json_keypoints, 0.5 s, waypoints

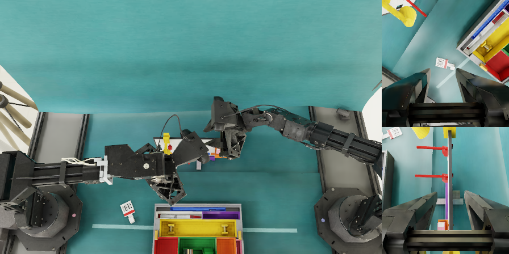R 204 -30 212, 3 71 -70, 100 0 4, 35. L 70 96 250, 16 9 -98, -77 -61 -18, 33. Camera -147 -4 1031, 42 3 -91, 2 -100 -2
{"right": {"points": [200.5, -115.4, 296.2, 176.7, -30.0, 210.7, 232.0, -30.2, 213.1]}, "left": {"points": [51.0, 85.3, 367.7, 49.7, 80.4, 245.0, 90.6, 112.3, 254.6]}}

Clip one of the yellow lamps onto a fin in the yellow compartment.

{"right": {"points": [200.9, -115.7, 296.0, 176.4, -30.4, 210.5, 232.6, -30.4, 212.9]}, "left": {"points": [71.0, 92.0, 394.2, 97.1, 68.4, 276.4, 123.0, 114.1, 285.0]}}
